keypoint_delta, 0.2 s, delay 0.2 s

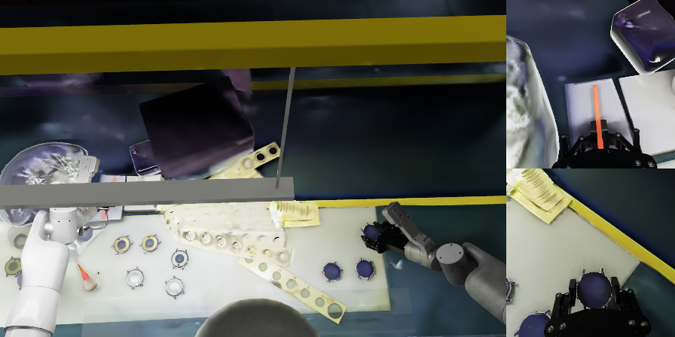R 330 1141 300, -49 72 49, 71 0 70, 48. L -434 1163 420, 6 81 58, 99 0 -11, 6. Camera 1181, 0 92 40, 100 0 0

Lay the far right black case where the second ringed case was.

R461499468504499506496499496 L500501500494500500505501499
